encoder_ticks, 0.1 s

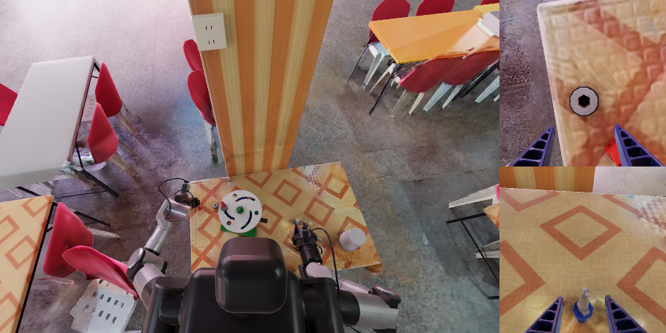R joints 1 -63 57 -114 61 46 19, 336 -274 120, 90 10 -42, 15 -98 9, 37. L joints -29 42 -24 -74 36 53 69, 495 329 63, 50 0 -86, 0 -100 0, 53. Camera 37 -32 1314, 48 2 -88, 0 -100 -2
2056,1329,2695,752,2745,2567,2268,37,1718,2525,1773,1205,2459,2653,2832,53

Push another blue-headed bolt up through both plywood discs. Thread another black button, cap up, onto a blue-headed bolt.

2068,1370,2695,809,2810,2576,2322,37,1718,2525,1773,1205,2459,2653,2832,54
